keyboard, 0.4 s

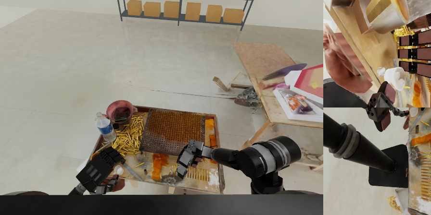R 99 654 185, -90 44 9, 43 90 -5, 117, tips -38 84 168, 68 210 227, 66 238 202, 66 257 170. L -240 870 271, 94 35 0, 1 -3 -100, 63, tips -22 -98 159, -20 -165 176, -27 -184 149, -26 -203 121. Base. Camera 893, 0 77 64, 100 -1 0

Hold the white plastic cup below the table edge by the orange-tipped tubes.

L> d3 r9 w2 i18 e11 j26 x1
